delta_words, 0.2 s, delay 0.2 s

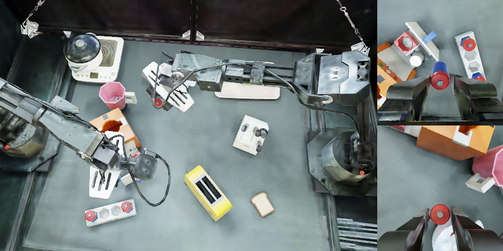R -75 759 416, -28 95 12, -70 -29 65, 26. L -177 742 202, -1 100 0, -12 0 -99, 26. Camera 877, 2 91 41, 100 -2 0

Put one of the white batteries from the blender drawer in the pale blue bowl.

R right 10 up 14 away 58 tipaway 9 ccw 3 tipright 1 close 26 L right 21 up 6 away 34 ccw 3 tipright 1 close 26
